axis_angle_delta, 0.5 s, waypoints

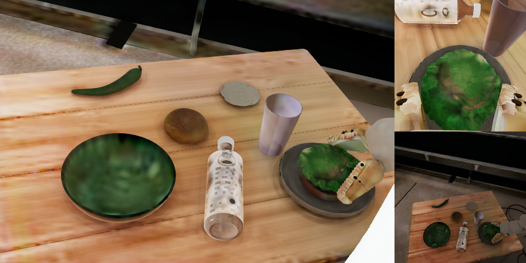R 471 -254 38, 17 69 -71, 97 -24 0, 126. Camera -110 220 704, 71 -24 -67, -20 -97 13

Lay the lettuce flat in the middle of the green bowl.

position: 0.0 0.0 2.5; rotation: -0.84 -0.50 -0.20 0.2; gripper: 12.0
